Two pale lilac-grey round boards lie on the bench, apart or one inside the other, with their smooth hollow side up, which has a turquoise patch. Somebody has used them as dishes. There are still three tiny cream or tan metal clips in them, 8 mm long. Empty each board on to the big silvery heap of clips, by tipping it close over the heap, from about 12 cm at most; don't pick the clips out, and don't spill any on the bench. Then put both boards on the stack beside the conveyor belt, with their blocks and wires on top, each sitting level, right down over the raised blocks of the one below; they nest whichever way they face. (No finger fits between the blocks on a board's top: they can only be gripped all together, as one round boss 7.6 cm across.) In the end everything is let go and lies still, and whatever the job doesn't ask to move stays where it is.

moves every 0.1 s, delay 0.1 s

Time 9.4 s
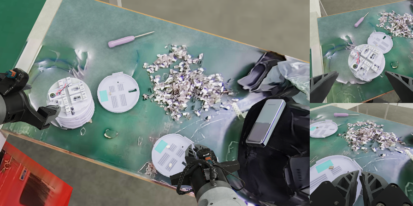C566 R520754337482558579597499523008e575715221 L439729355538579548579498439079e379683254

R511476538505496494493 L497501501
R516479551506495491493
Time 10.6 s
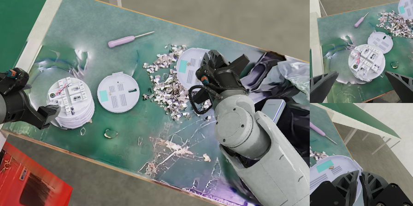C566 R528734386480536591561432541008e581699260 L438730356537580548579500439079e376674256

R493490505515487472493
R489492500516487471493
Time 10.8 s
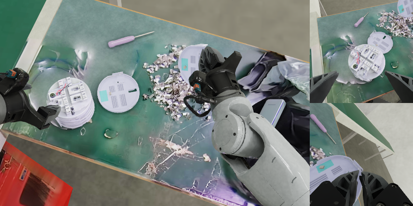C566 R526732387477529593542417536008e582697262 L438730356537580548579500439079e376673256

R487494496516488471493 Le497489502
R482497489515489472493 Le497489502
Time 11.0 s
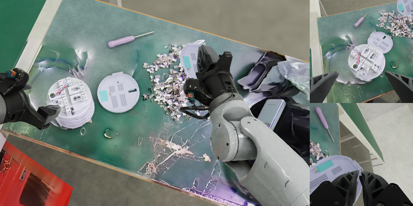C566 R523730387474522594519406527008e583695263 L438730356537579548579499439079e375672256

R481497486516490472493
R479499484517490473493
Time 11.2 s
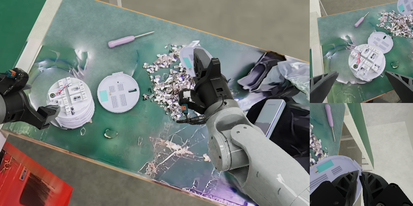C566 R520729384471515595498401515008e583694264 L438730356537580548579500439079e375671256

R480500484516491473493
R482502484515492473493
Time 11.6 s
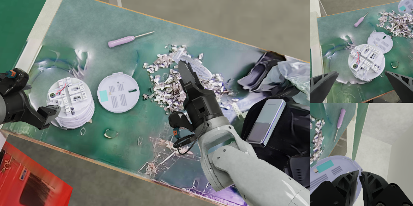C566 R512729377463504593460409488008e584691266 L438730356537580548579500439079e375670256

R489502485513494475493 Le498491502
R491502486513494475493 L506498500499500499500
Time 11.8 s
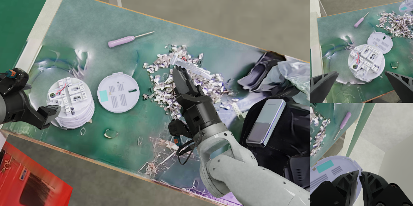C566 R510730374459501591445420476008e584690267 L438730356537580548579500439079e375669256

R493502487513494475493 L514495500497500496500
R496502488512494475493 L529490500494500490500
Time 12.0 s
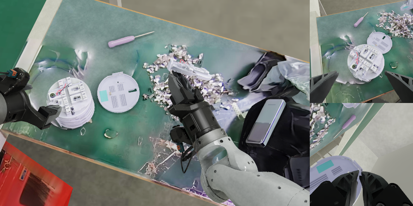C566 R508730371455499589433434466008e585687268 L440729355539580546579497439079e375671258

R497502488512494475493 L540485501491500486500
R492500487512495476493 L548482502490500484500
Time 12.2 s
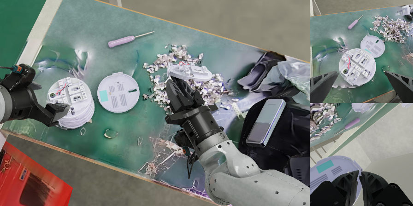C566 R507731368451499587424452457008e585684270 L449727355547579540578484440079e378675261

R486499486512495477493 L551480503490500482500e517512524
R477497485512495480493e497496505 L552480502489500482500e517508525
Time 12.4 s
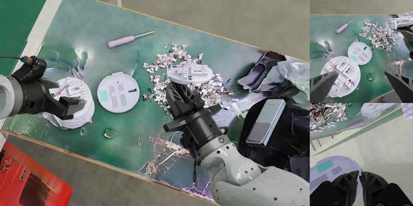C566 R505731365448500586418470451008e585682272 L459723356558574535575469442079e381678265

R473497485512495481494e495501504 L550482503489500484500
R471499484511496482493 L549486501490500485500
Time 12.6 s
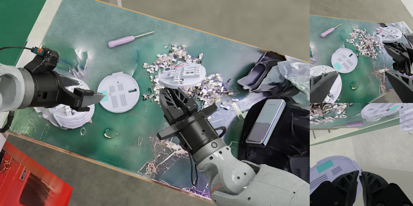C566 R500730362445499584417487446008e584681273 L470719356567569529570455445079e385681270

R471499484511496481493 L545489500491500486500
R472497484511495482493 L534497498494500491500e509498514
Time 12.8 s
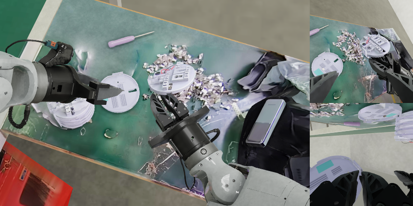C566 R494730358443500582418504443008e583681274 L479717356574563525565444449079e389684274

R474497485511495484493 L525504497496500495500e503492510
R482498490507497489493 L513510496
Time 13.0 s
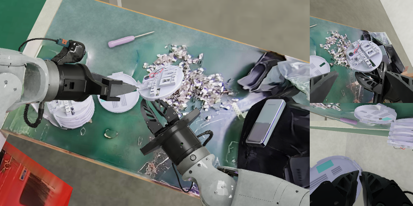C566 R489730355440500580421519441008e581680276 L485717356577560523562439450079e390684275

R487499493504498493493 L507509496
R494498497502499497493 L503504498
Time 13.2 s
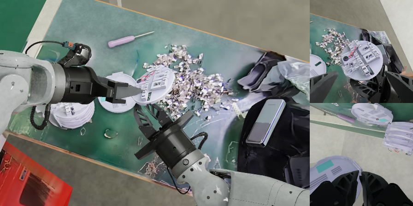C566 R487730354439500579423525441008e580679277 L486719355577559523562439451079e390684276

R497499499 L502503498e497491503
Le497491503
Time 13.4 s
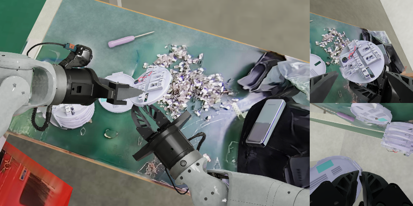C566 R486730354439500579423526441008e580679277 L487719355577559523562439451079e390684276

hold
hold
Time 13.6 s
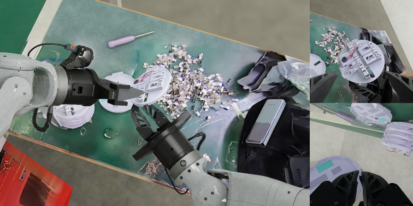C566 R486729354439500579423526441008e580679277 L486720355577560523562439451079e390683276

hold
hold
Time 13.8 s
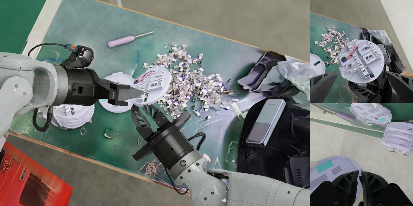C566 R486729354439500579423526441008e580679277 L487719355577560522562439451079e390683276

hold
hold
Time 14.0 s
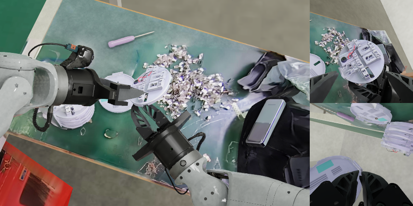C566 R486729354439500579423526441008e580679277 L487719355577560522562439451079e390682276

hold
hold
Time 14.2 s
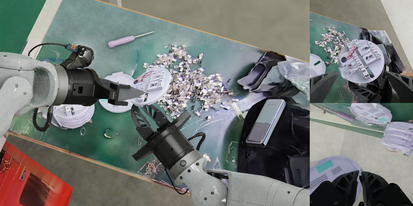C566 R486729354439500579423526441008e580679277 L487720355577560522562439451079e390682277

L501501501
L503501502
L507503505
L510505506e505494510
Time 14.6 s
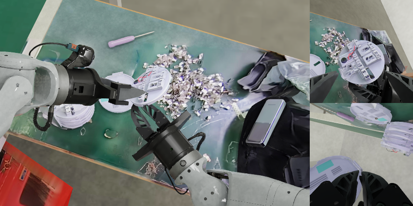C566 R486729354439500579423526441008e580679277 L488720356577560523562439451079e391682278

L512507506e505493511
L511507506
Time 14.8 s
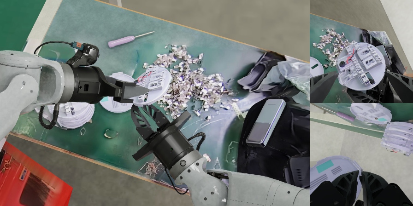C566 R486729354439500579423526441008e580679277 L490721357577560523562439451079e392681280

L512506506
L511506507
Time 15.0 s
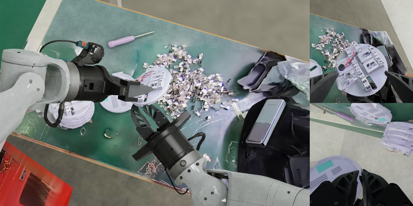C566 R486729354439500579423526441008e580679277 L492722359577560523562439451079e393682281

L508505505
L506503503e502492507
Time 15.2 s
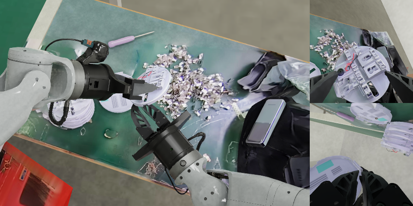C566 R486729354439500579423526441008e580679277 L494723360577560523562439451079e395682283

L503501502500500499460e499489506
L500501501500501500460
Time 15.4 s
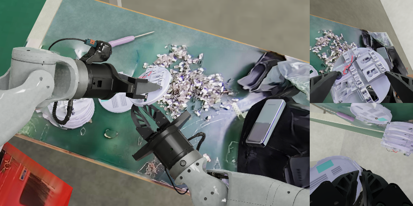C566 R486729354439500579423526441008e580679277 L495724360577560523562439451075e395680284

L500500500500501500460
L500500500500500500460
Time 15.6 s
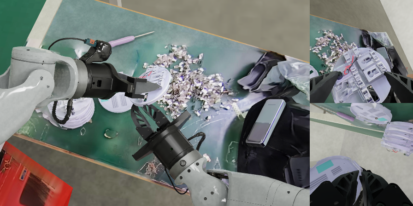C566 R486729354439500579423526441008e580679277 L495724360577559522561439450075e395680284

L500501500500500500460
hold
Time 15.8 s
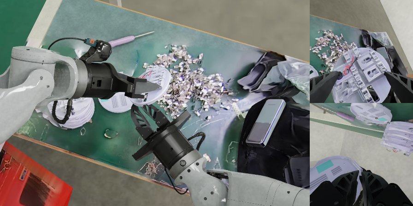C566 R486729354439500579423526441008e580679277 L495724360577559522561439450075e395680284

R501501500500500500514
R501501499500500500514
R501501499500500500511
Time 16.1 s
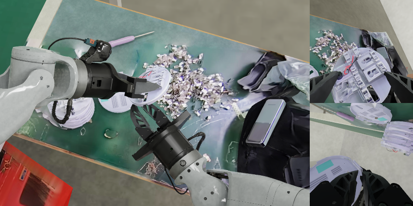C566 R486729354439500579424526441019e580679277 L494724360577560522562439450075e395680284

hold
R503502498 L499497501e498491503
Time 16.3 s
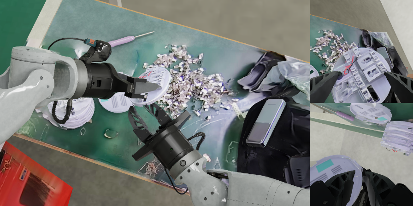C566 R486729353439500579424525441021e580679277 L494724360577560522562439450075e395679284

R504502496 L498495502e497488503
R507503493499501502500 L487493505502500503490
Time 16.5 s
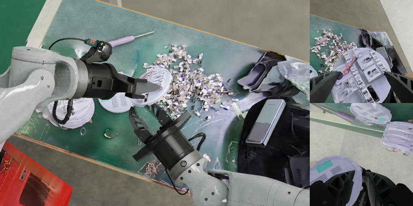C566 R487730353439500579424526441021e581679277 L494723360577559522561439450075e394677284

R509504490497501504500 L481493506504500505490
R508504493489502512500 L468498506508500511490
